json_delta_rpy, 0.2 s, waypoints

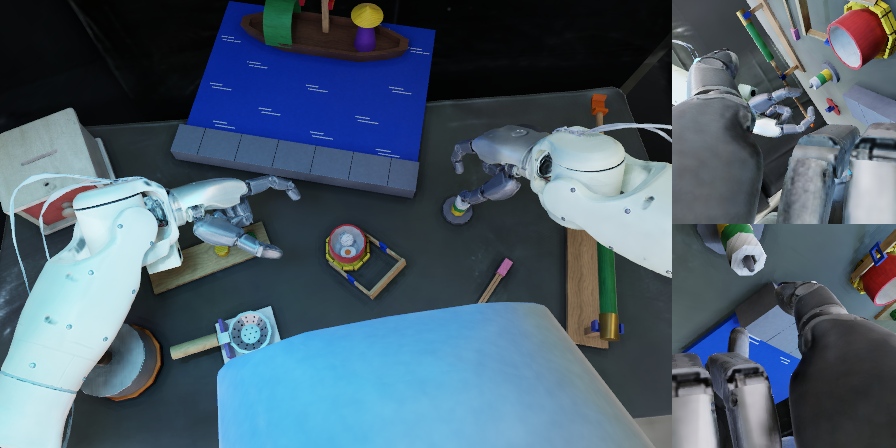R 493 -204 90, -3 28 -96, -100 7 5, 35, tips -44 -74 199, -40 -116 198, -20 -77 98, -1 -80 91, 17 -86 81. L 426 103 135, -42 -72 -56, 91 -29 -30, 93, tips -63 48 198, -64 156 197, -20 75 101, 1 78 94, 18 84 83. Camera 173 44 791, 36 -4 -93, -11 -99 0

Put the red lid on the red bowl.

{"right": {"position": {"x": 18.5, "y": -17.4, "z": 5.1}, "rotation": {"roll": 5.8, "pitch": 1.7, "yaw": -10.4}, "grip": 0.38, "thumb": {"thumb_x": 0.5, "thumb_y": -1.4, "thumb_z": -0.4}, "index": {"index_x": 0.6, "index_y": 1.7, "index_z": -0.5}, "middle": {"middle_x": 0.0, "middle_y": -0.1, "middle_z": -0.1}}, "left": {"position": {"x": -0.1, "y": 0.2, "z": -0.4}, "rotation": {"roll": 0.1, "pitch": 0.0, "yaw": 0.0}, "grip": 1.00, "thumb": {"thumb_x": 0.2, "thumb_y": 0.5, "thumb_z": 0.1}, "index": {"index_x": 0.4, "index_y": -0.7, "index_z": 0.2}}}
